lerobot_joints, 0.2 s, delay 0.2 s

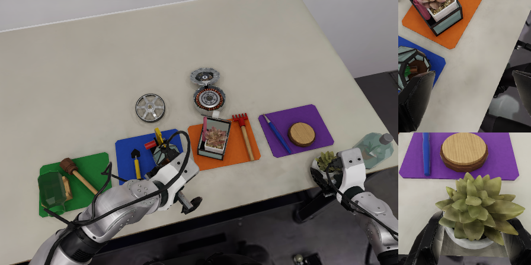R joints 15 -46 -10 -1 41 21 14, 275 -315 18, 85 4 -52, 5 -100 0, 59. L joints -51 55 -34 -28 -72 72 -4, 273 46 105, 32 -54 -78, -88 -47 -4, 82. Camera 68 60 712, 47 -10 -88, -20 -98 0
{"right_j1.pos": 14.8, "right_j2.pos": -45.8, "right_j3.pos": -10.5, "right_j4.pos": -1.4, "right_j5.pos": 41.1, "right_j6.pos": 20.5, "right_j7.pos": 14.3, "right_grip.pos": 72, "left_j1.pos": -51.1, "left_j2.pos": 55.3, "left_j3.pos": -34.2, "left_j4.pos": -27.6, "left_j5.pos": -71.7, "left_j6.pos": 71.7, "left_j7.pos": -4.4, "left_grip.pos": 99}

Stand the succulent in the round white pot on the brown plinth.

{"right_j1.pos": 16.6, "right_j2.pos": -48.1, "right_j3.pos": -14.1, "right_j4.pos": -6.9, "right_j5.pos": 45.1, "right_j6.pos": 24.5, "right_j7.pos": 12.7, "right_grip.pos": 22, "left_j1.pos": -51.1, "left_j2.pos": 55.3, "left_j3.pos": -34.2, "left_j4.pos": -27.6, "left_j5.pos": -71.7, "left_j6.pos": 71.7, "left_j7.pos": -4.4, "left_grip.pos": 100}
